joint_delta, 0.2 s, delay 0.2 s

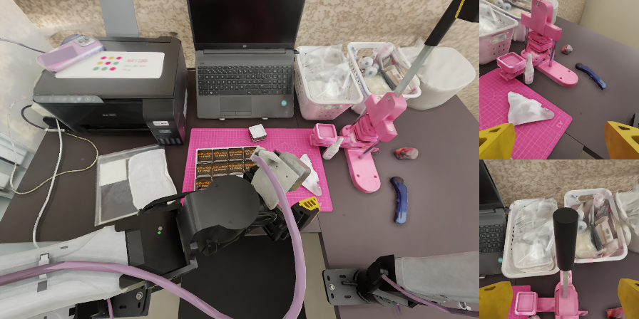R joints -20 94 121 -64 -14 -10, 403 -420 415, 80 -5 -59, -6 -100 0, 74. L joints -70 83 50 16 -7 -15, 174 -110 234, 44 -85 -30, -83 -51 22, 65. Camera 56 0 562, 48 -3 -88, -3 -100 2

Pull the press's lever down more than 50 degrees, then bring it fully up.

R499496506497500500501 L500500500500500500501
